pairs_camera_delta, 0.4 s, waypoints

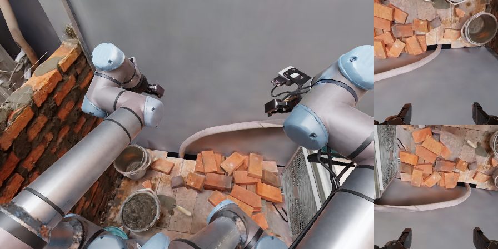R 309 -37 633, 2 19 98, -100 -1 2, 88. L -151 -124 814, 20 17 97, -96 -16 22, 88. Camera 1493, -3 -63 -78

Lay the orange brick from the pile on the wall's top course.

L: position x=+141 y=+7 z=+161 rotation rx=+2.6 ry=+10.7 rz=+9.4
